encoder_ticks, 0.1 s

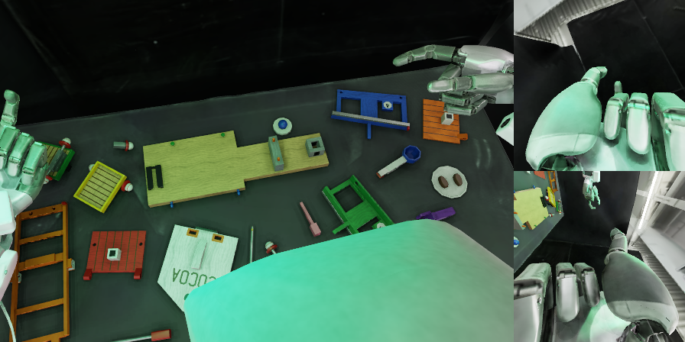R joints 38 -68 59 88 -26 33 -17, 480 -247 313, -7 99 -13, -83 1 56, 95, tips -61 -42 198, -63 -158 198, -25 -78 97, -5 -81 91, 14 -86 82. L joints 11 -68 70 99 45 6 1, 527 357 356, 62 -35 70, 62 -34 -71, 32, tips -47 75 196, -47 116 197, -27 76 99, -5 78 94, 13 84 84. Camera 159 60 799, 41 -7 -91, -17 -98 0
2484,1278,2714,3046,1757,2427,1854,95,-61,-42,198,-63,-158,198,-25,-78,97,-5,-81,91,14,-86,82,2178,1270,2843,3169,2561,2116,2060,32,-47,75,196,-47,116,197,-27,76,99,-5,78,94,13,84,84

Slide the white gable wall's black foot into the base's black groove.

2484,1278,2714,3046,1757,2427,1854,95,-61,-42,198,-63,-158,198,-25,-78,97,-5,-81,92,14,-86,82,2142,1266,2844,3206,2705,2045,2094,32,-47,75,196,-47,116,197,-27,76,99,-5,78,94,13,84,84
